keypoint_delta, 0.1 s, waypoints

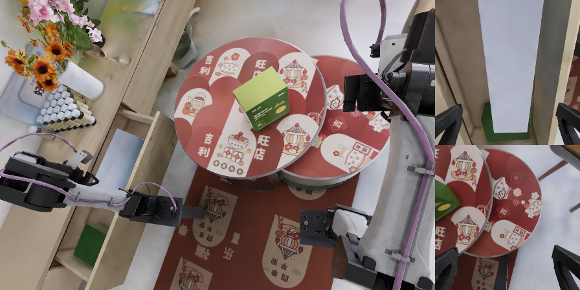R 179 526 252, 3 88 47, 100 1 -10, 90. L -776 750 160, 4 100 1, 91 -4 -41, 89. Camera 839, -29 91 30, 95 30 0

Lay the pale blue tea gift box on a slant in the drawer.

R500500500 L510510519504501497496501500
